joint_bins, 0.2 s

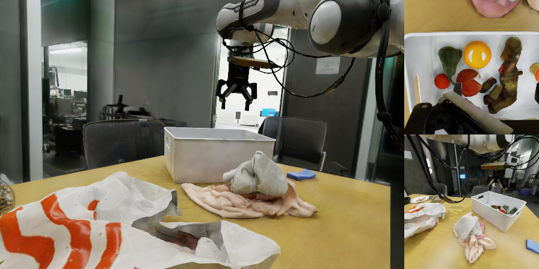R joints -19 36 -8 -53 4 89 5, 666 -284 255, 0 1 -100, 51 86 1, 84. Camera 98 476 292, 68 -72 -14, -72 -69 7

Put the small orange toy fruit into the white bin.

128 128 128 128 128 128 128 255
